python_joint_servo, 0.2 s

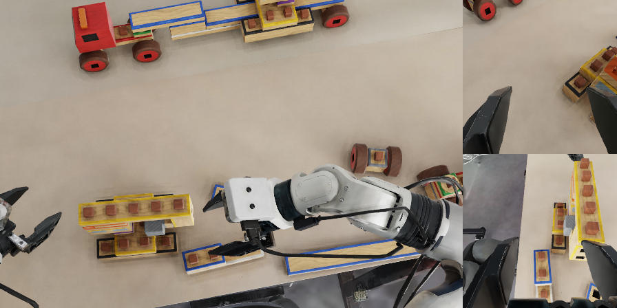R joints -82 -69 56 -26 80 34 36, 211 26 192, -11 83 -55, 99 11 -4, 55. L joints -48 107 -77 9 -86 -16 -48, 287 281 120, 65 -56 -51, -65 -76 0, 62. Camera 70 17 929, 31 -3 -95, -10 -100 0
right.servo_j([-1.430, -1.207, 0.972, -0.447, 1.403, 0.589, 0.628])
right.gripper.move(0.055)
left.servo_j([-0.835, 1.860, -1.348, 0.151, -1.505, -0.281, -0.841])
left.gripper.move(0.062)

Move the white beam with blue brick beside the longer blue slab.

right.servo_j([-1.257, -1.236, 1.004, -0.485, 1.262, 0.399, 0.655])
right.gripper.move(0.056)
